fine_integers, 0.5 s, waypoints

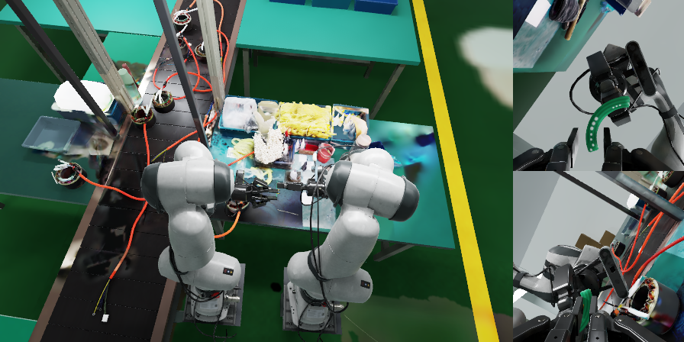R 370 -50 202, 0 100 0, 48 0 -88, 13. L 326 -29 205, 0 -100 0, 59 0 80, 30. Camera -127 22 1278, 46 3 -89, 7 -100 1
36971,-4978,20202,-15370,-3972,-3913,1273,32550,-2939,20467,15144,4963,-5016,3048

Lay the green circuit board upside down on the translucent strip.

36958,-4981,20222,-15350,-3985,-3929,0,32561,-2856,20724,15140,4956,-4936,3016
